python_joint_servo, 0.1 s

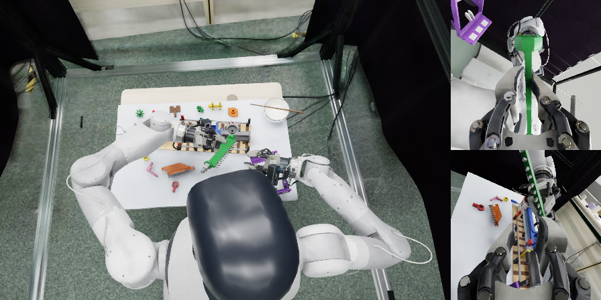R joints 78 25 -100 -125 -74 -34 -22, 319 -80 255, 25 97 -2, 82 -20 53, 27. L joints 14 -55 15 -75 -99 6 -67, 389 -4 241, -28 -96 -7, 57 -22 79, 8. Camera 9 16 1235, 33 -2 -94, -5 -100 0
right.servo_j([1.367, 0.440, -1.749, -2.182, -1.299, -0.595, -0.380])
right.gripper.move(0.027)
left.servo_j([0.253, -0.957, 0.266, -1.314, -1.721, 0.108, -1.165])
left.gripper.move(0.008)

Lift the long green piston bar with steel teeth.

right.servo_j([1.387, 0.492, -1.776, -2.176, -1.477, -0.502, -0.459])
right.gripper.move(0.028)
left.gripper.move(0.000)
